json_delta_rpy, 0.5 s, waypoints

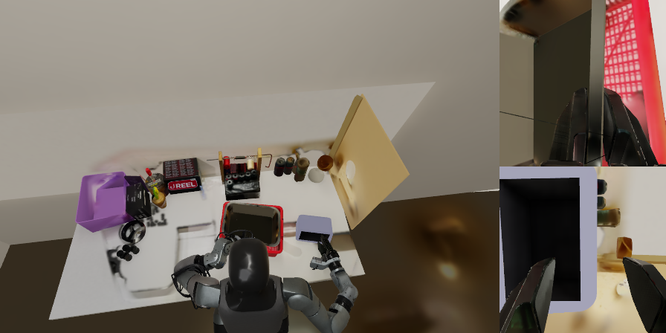R 217 -308 116, 95 26 -19, 20 -3 98, 53. L 225 -2 115, 34 -60 -73, -81 20 -54, 9. Camera -113 28 1227, 54 -3 -84, -3 -100 2

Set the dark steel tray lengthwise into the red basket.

{"right": {"position": {"x": 0.0, "y": 0.0, "z": -0.1}}, "left": {"position": {"x": -0.3, "y": 0.5, "z": -15.4}, "rotation": {"roll": 1.1, "pitch": -0.1, "yaw": 1.2}, "grip": 0.00}}
